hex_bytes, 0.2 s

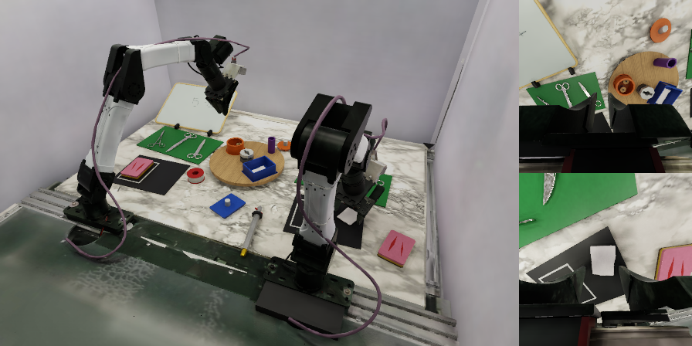R 256 646 692, 30 90 31, 70 1 -71, 72. L -128 514 1076, 32 87 38, 76 0 -64, 25. Camera 673, 0 59 80, 100 0 0

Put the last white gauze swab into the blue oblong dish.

8008078028067EA7FF2AA800800800800800800B5E
